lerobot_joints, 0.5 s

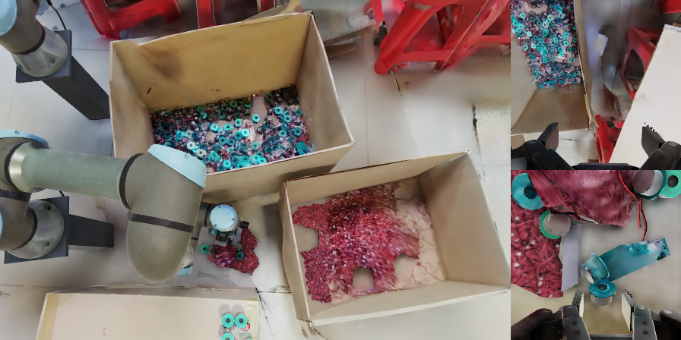R joints 72 -16 110 -185 -87 -84, 497 -268 26, 2 6 -100, -92 40 1, 45. L joints 72 -126 111 -104 -83 -14, 377 318 825, 49 -2 -87, 3 100 0, 88. Camera 571 -405 1304, 3 25 -97, 99 -12 0
{"right_j1.pos": 71.8, "right_j2.pos": -15.9, "right_j3.pos": 110.4, "right_j4.pos": -185.1, "right_j5.pos": -86.6, "right_j6.pos": -83.7, "right_grip.pos": 51, "left_j1.pos": 72.0, "left_j2.pos": -126.2, "left_j3.pos": 111.0, "left_j4.pos": -103.7, "left_j5.pos": -83.0, "left_j6.pos": -13.8, "left_grip.pos": 100}

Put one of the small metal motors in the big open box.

{"right_j1.pos": 71.9, "right_j2.pos": -14.8, "right_j3.pos": 109.6, "right_j4.pos": -185.4, "right_j5.pos": -86.6, "right_j6.pos": -83.2, "right_grip.pos": 5, "left_j1.pos": 72.0, "left_j2.pos": -126.2, "left_j3.pos": 111.0, "left_j4.pos": -103.7, "left_j5.pos": -83.0, "left_j6.pos": -13.8, "left_grip.pos": 100}
